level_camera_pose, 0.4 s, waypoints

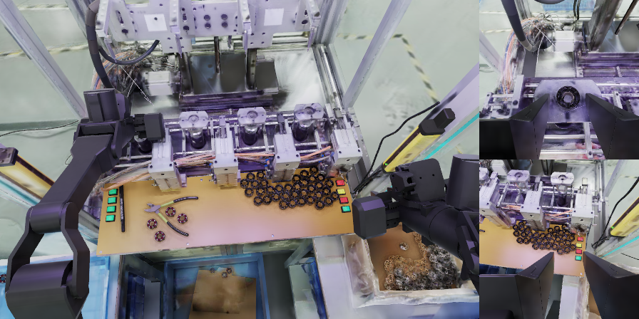R 266 522 197, -14 77 62, 97 0 22, 29. L -272 663 444, -7 69 72, 100 0 9, 37. Camera 832, 1 89 45, 100 -1 0
R567630299486577562597500522029 L432666361493569572600500509037

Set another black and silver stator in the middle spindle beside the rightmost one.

R567630299486577562598500522031 L433657356494575566600500509031
